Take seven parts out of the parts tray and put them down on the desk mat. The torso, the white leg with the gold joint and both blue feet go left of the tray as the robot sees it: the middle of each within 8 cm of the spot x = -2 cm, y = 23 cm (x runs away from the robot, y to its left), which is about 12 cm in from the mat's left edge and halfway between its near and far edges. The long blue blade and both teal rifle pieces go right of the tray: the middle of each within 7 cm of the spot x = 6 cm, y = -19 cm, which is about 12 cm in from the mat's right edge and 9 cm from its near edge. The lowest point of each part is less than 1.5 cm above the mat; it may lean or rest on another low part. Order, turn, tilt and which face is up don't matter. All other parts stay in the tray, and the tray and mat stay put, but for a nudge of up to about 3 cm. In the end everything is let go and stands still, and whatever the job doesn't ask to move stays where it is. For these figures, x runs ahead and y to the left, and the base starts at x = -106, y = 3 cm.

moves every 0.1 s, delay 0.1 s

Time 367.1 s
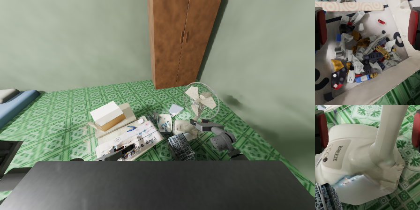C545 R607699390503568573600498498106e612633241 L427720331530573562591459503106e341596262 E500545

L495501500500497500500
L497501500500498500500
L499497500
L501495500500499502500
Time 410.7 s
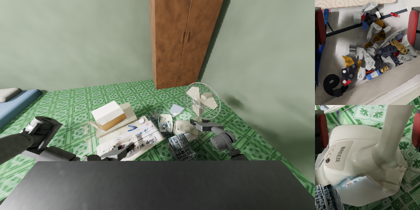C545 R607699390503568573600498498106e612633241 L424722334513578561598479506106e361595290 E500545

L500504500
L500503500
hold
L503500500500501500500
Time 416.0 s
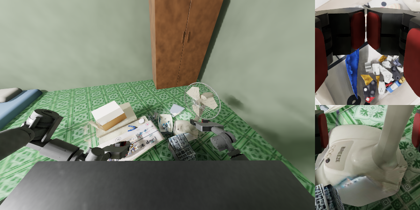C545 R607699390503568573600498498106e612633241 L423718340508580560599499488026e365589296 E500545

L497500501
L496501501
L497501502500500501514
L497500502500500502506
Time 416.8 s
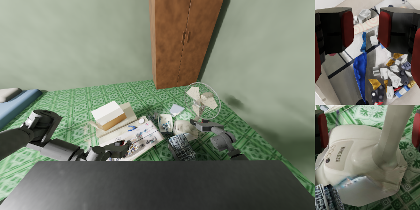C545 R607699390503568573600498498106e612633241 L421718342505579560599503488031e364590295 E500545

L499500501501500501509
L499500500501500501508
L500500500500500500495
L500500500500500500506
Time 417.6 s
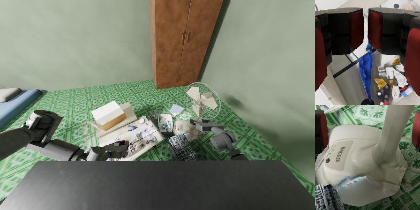C545 R607699390503568573600498498106e612633241 L419719342503579561599504489028e364590295 E500545

hold
hold
L500500500500501500514
hold
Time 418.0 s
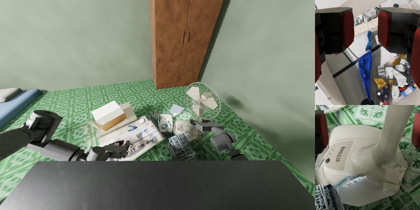C545 R607699390503568573600498498106e612633241 L419719341504579561599504489038e364590295 E500545

hold
L500500500500500500514
hold
hold
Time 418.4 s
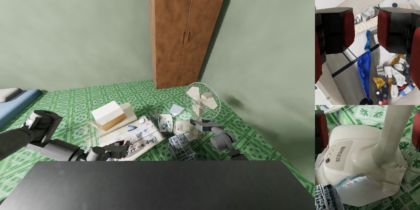C545 R607699390503568573600498498106e612633241 L419719341504579561599504488029e364590295 E500545

L500500500500500500512
L500500501500500500509
hold
L500500500500500500505
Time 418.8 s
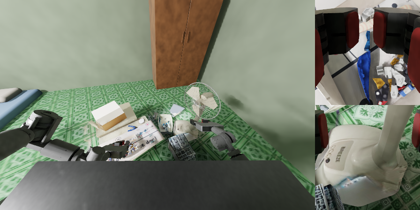C545 R607699390503568573600498498106e612633241 L420719342504579561599504488023e364590295 E500545

L500500499500500500519
hold
L500500500500500500505
L500500500500500500518
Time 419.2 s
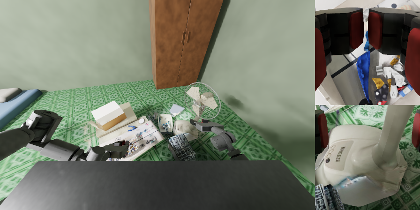C545 R607699390503568573600498498106e612633241 L420719342504579561599504488028e364590295 E500545

hold
hold
L500501500500500500514
hold
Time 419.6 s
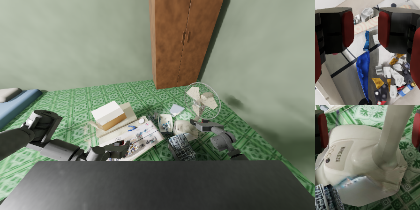C545 R607699390503568573600498498106e612633241 L420719341504579561599503488037e364590295 E500545

hold
L500500500500500500523
hold
hold
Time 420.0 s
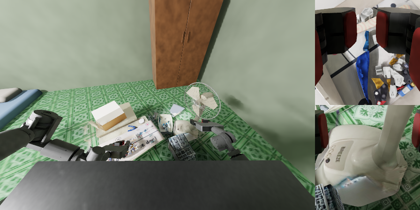C545 R607699390503568573600498498106e612633241 L420719341505579561599503488023e364590295 E500545

L499500500500500500515
hold
hold
L501500500500500500515
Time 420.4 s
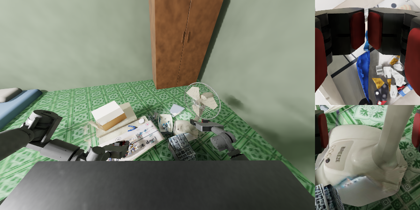C545 R607699390503568573600498498106e612633241 L420719341505579561599503488027e364590295 E500545

hold
hold
L500500500500500500514
hold
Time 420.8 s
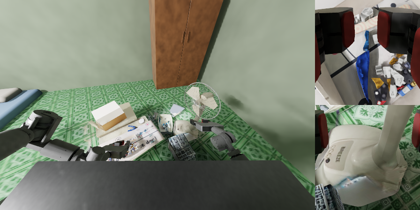C545 R607699390503568573600498498106e612633241 L420719341505579561599503488038e364590295 E500545

hold
L500500500500500500512
L500500500500500500511
hold
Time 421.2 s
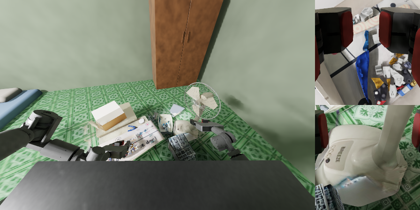C545 R607699390503568573600498498106e612633241 L420719341505579561599503488031e364590295 E500545

L499500500500500500509
L500500500500500500508
hold
L500500500500500500505
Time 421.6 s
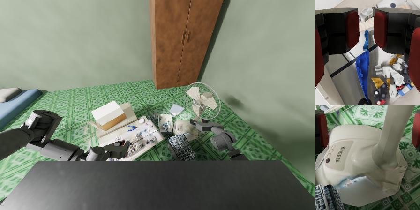C545 R607699390503568573600498498106e612633241 L420719341505579561599503488023e364590295 E500545

L500500500500500500515
hold
hold
L499501500500499500495
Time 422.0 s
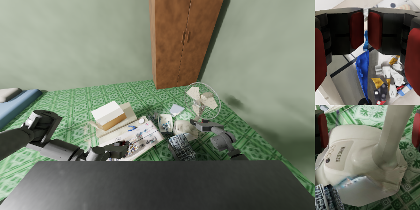C545 R607699390503568573600498498106e612633241 L420719341505579561599503488027e364590295 E500545

L499501500500499500495
L499501499500499500495
L499501499500499500495
L499503500500499500505
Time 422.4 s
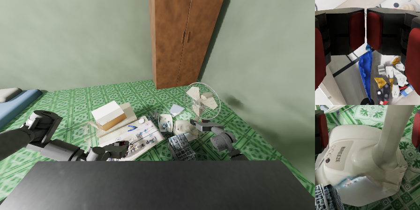C545 R607699390503568573600498498106e612633241 L419719341504579561599504489018e364590295 E500545

L500503500500499500495
L501504499500500500508
L501506500
L500507500500500500510
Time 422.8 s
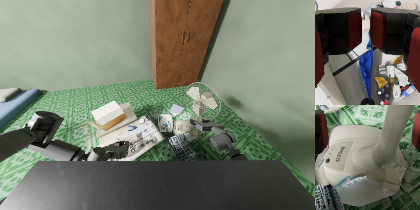C545 R607699390503568573600498498106e612633241 L418720341503579561599504490016e365592294 E500545

L500507499500500500509
L500507499500500500508
L500507500500500500522
L501508500500500500507
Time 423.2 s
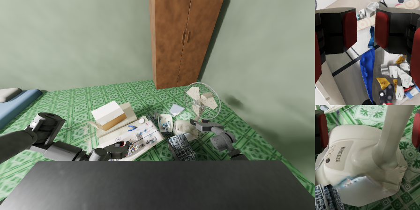C545 R607699390503568573600498498106e612633241 L418723342502579561599504490031e366593294 E500545

L501508500
L501507500
L500507500500500500511
L500507499500500500520
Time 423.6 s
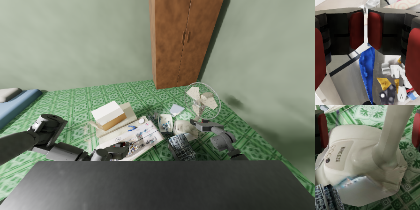C545 R607699390503568573600498498106e612633241 L418726342502579561599505490023e367595293 E500545

L500508499
L500508500
L501507500499500500512
L501506499499500500513
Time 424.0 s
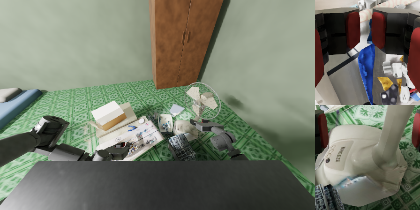C545 R607699390503568573600498498106e612633241 L418729342502579561599505490029e367597292 E500545

L500506500e499506495
L500505499e498505495
L500503498500500500514
L500502499500500500495
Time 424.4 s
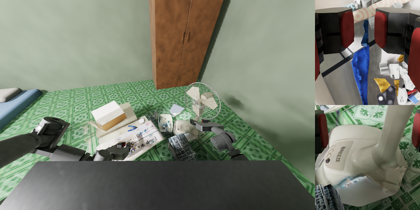C545 R607699390503568573600498498106e612633241 L420731342503579561599504490031e368598291 E500545

L500502499500500500495
L500502498500500500495
L500502498500500500495
L499502498500500500495
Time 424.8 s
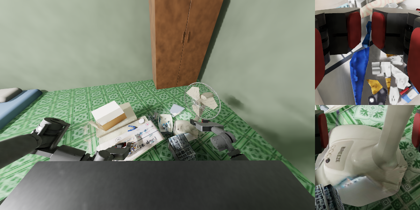C545 R607699390503568573600498498106e612633241 L420731342503579562599504490021e368599291 E500545

L499503498500500500495
L500502499500500500495
L499502498499500500496
hold
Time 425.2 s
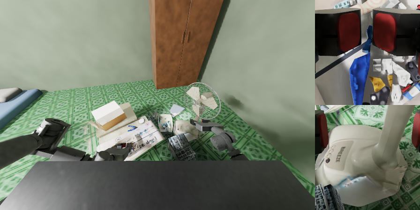C545 R607699390503568573600498498106e612633241 L419732341503579561599504490003e368599291 E500545

hold
L500500500500500500508
hold
hold
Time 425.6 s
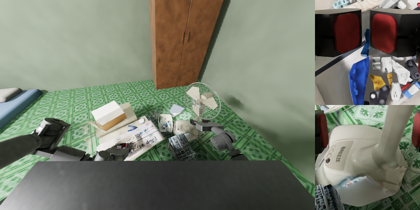C545 R607699390503568573600498498106e612633241 L419732341503579561599504490002e368599291 E500545

L501501500
L501496501
L500490503
L500490503
L500492501
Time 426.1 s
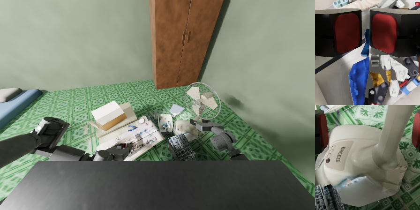C545 R607699390503568573600498498106e612633241 L420731341503580560599503490002e367598291 E500545

L500491500
L499490500
L499493501
hold
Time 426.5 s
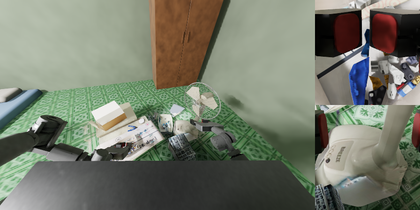C545 R607699390503568573600498498106e612633241 L420727341504580560599503490002e366596292 E500545

hold
hold
L500494500
L500489500
L500488500
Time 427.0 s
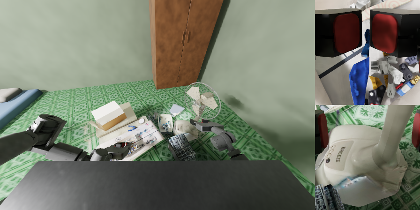C545 R607699390503568573600498498106e612633241 L420725341504580560599503490002e366595293 E500545

L500488501
L501487501
L500486501
L500486500
